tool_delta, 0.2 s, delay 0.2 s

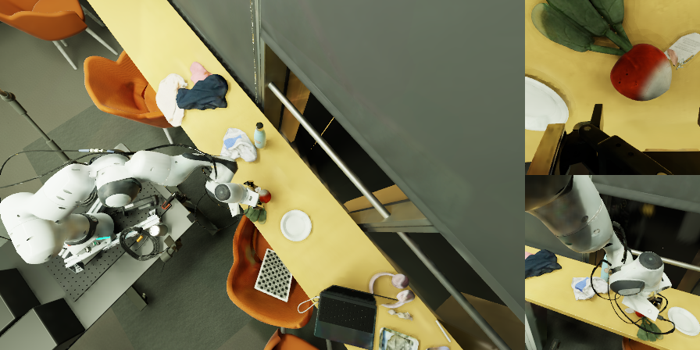R -23 1238 183, 43 90 10, -35 7 93, 89. Camera 1352, -1 97 23, 100 1 0

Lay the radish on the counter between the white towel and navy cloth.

R505502523500500500500
